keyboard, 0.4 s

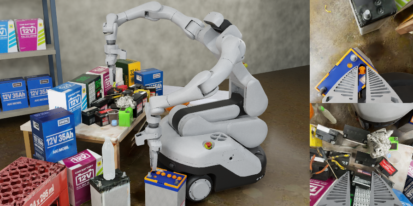R -268 626 2123, 0 100 0, -10 0 -99, 59. L -8 957 1619, 0 100 0, -28 0 96, 20. Camera 861, 0 34 94, 100 0 0

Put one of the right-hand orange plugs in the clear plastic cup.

L> d1 x6
